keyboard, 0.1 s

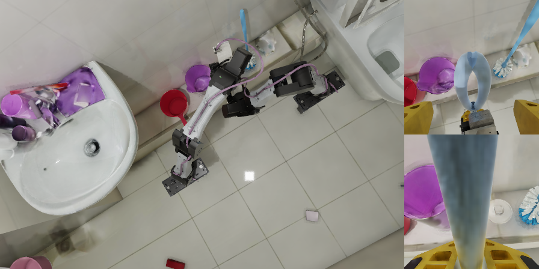R -90 1408 346, -42 58 70, 88 7 47, 13. L -97 1184 385, -19 79 58, 96 1 29, 68. Camera 1665, -16 98 9, 99 16 0

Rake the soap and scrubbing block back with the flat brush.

R> x13 L> a1 f4 w3
